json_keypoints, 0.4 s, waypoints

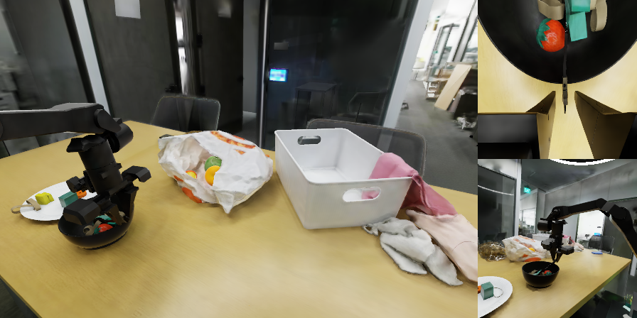R 413 97 88, 4 -10 -99, 100 -4 5, 24. Camera 105 -319 455, 84 33 -44, 37 -93 0
{"arm": {"points": [408.0, 108.7, 207.3, 391.6, 97.9, 87.0, 435.1, 96.2, 89.1]}}

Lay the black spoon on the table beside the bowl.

{"arm": {"points": [407.4, 107.8, 204.7, 402.7, 96.6, 84.9, 422.7, 95.8, 85.8]}}
